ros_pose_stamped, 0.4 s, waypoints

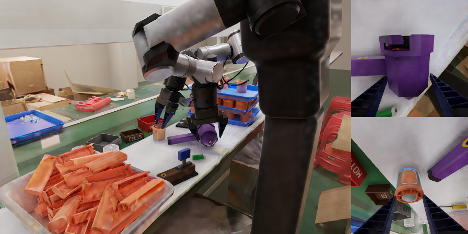R 427 50 67, 11 32 -94, -94 33 0, 53. L 231 -17 37, 3 -27 -96, -75 -64 15, 86. Camera -192 761 439, 57 -75 -34, -80 -60 -1
right_pose: {position: {x: 0.4267, y: 0.0502, z: 0.0672}, orientation: {x: -0.570, y: 0.803, z: 0.100, w: 0.142}}
right_gripper: {position: 0.0532}
left_pose: {position: {x: 0.2313, y: -0.0174, z: 0.0371}, orientation: {x: 0.904, y: -0.407, z: 0.069, w: 0.116}}
left_gripper: {position: 0.0857}

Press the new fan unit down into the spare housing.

right_pose: {position: {x: 0.4259, y: 0.0496, z: 0.0639}, orientation: {x: -0.570, y: 0.803, z: 0.099, w: 0.140}}
right_gripper: {position: 0.0117}
left_pose: {position: {x: 0.2309, y: -0.0132, z: 0.0494}, orientation: {x: 0.905, y: -0.403, z: 0.067, w: 0.114}}
left_gripper: {position: 0.0860}
